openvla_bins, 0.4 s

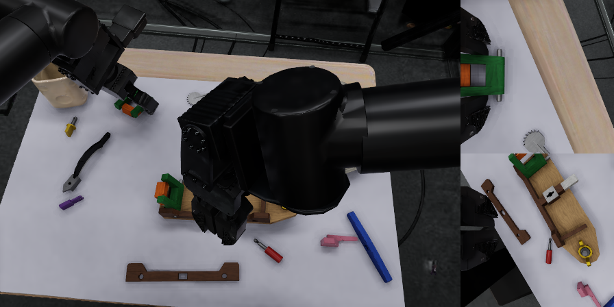R -19 118 575, -4 64 77, 81 47 -34, 5. L -214 -117 845, 11 21 97, 88 44 -19, 55. Camera 759, 0 -41 -91

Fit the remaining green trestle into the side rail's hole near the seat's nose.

128 128 128 128 128 128 15 140 129 111 142 149 175 44
